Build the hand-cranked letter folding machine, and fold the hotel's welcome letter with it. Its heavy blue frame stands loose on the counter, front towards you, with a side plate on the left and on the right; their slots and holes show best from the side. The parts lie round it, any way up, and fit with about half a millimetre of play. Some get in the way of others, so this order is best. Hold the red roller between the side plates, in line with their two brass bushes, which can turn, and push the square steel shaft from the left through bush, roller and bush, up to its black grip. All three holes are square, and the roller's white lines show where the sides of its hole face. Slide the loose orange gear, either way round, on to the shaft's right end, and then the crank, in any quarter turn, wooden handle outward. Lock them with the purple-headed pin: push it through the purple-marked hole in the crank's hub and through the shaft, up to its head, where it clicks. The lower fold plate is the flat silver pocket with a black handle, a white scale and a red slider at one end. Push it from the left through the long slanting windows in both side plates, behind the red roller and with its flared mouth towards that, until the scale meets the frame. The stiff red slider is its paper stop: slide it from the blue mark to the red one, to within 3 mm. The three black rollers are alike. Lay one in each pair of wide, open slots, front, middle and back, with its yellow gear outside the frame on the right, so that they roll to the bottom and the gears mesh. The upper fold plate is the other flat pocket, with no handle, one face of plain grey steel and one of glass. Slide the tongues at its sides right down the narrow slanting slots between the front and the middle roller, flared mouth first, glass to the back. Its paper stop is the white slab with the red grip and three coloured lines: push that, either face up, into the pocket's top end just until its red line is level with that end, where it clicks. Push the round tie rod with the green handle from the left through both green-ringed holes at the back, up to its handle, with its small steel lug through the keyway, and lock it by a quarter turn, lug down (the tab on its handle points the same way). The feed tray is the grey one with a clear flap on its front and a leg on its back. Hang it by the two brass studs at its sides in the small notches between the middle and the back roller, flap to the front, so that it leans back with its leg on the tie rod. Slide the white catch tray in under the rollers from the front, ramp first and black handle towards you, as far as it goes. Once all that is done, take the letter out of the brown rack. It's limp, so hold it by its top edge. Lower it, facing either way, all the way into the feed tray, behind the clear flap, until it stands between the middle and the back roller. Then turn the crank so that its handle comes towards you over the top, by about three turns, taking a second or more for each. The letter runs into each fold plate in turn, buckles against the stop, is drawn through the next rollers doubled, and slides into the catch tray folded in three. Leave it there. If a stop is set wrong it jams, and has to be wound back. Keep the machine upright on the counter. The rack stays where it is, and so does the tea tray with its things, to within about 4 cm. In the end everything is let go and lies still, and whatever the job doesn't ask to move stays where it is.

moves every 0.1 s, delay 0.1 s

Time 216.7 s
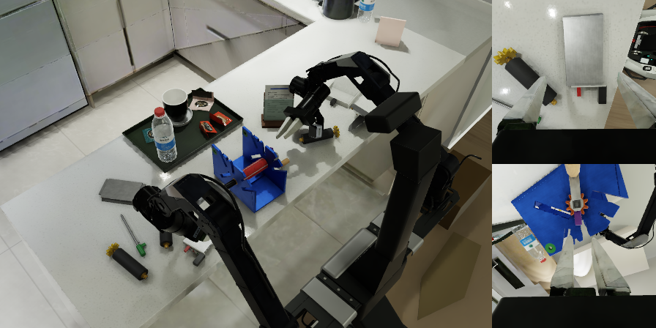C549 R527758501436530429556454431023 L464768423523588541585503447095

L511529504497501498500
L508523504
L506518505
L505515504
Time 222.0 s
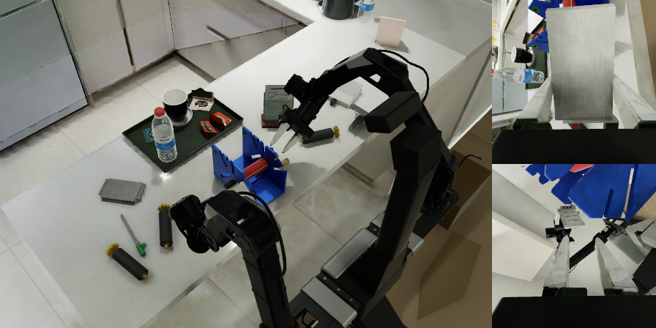C549 R522745476441535428571565473033 L485750428523554581552564443073

R492499481512492513500 L499496501
R493500481512493513500 L500497501
R492499481512493513500
R492498481513492514500
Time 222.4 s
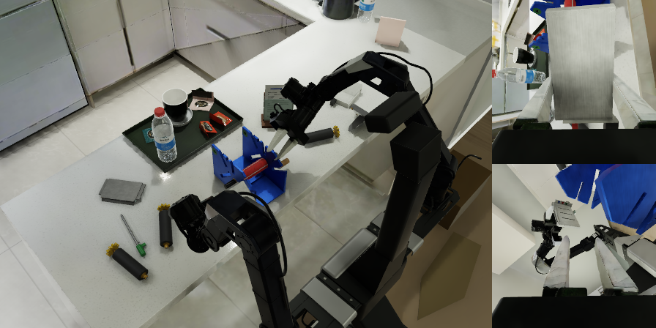C549 R519744470441537428559581493033 L485749428523553581551564443073

R492498481513492513500
R492498480512493513500
R492498480512493513500
R493499480512493513500
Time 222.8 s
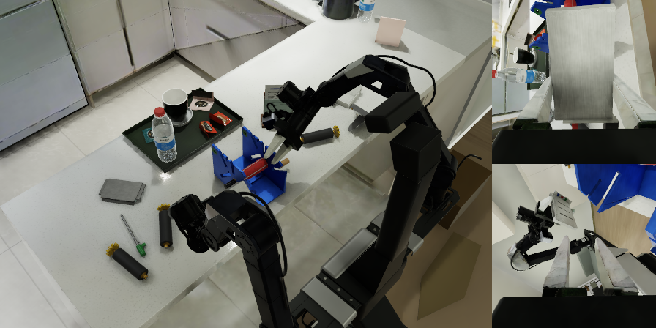C549 R515744463441538429542590514033 L485749428523553581551565443073

R493499481512492513500
R493498481513492514500
R492498481512493513500
R492498481512493513500
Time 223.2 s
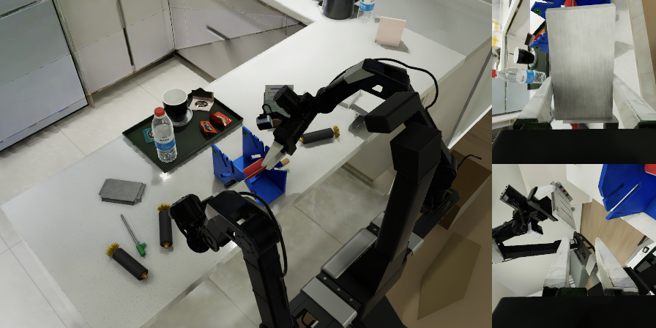C549 R512743456441540430521592534033 L485749428523553581551565443073

R492498481512493513500
R492499481512493513500
R493499482511493512500
R494499484510494510500
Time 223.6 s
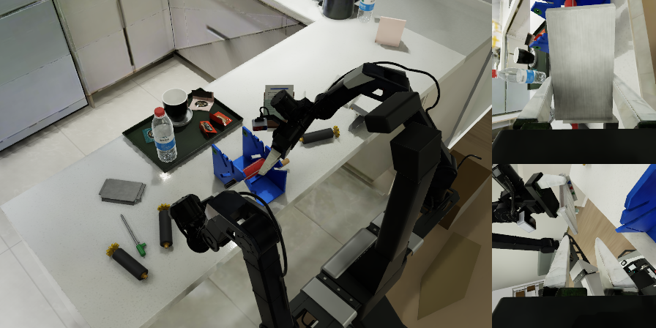C549 R509742450440541431500586551033 L485749428523553581551565443073

R495499487508495508500
R496499492504497505500
R497500494503498504500
R496500494505498505500
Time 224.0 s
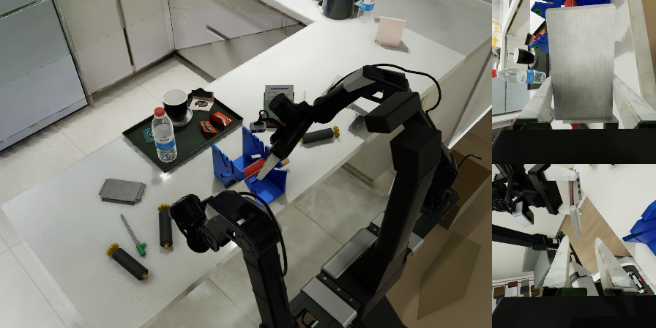C549 R508741446440541432488580559033 L485749428523553581551565443073

R496500491505497505500
R497500490505497505500
R496500491505497506500
R498501494503498503500
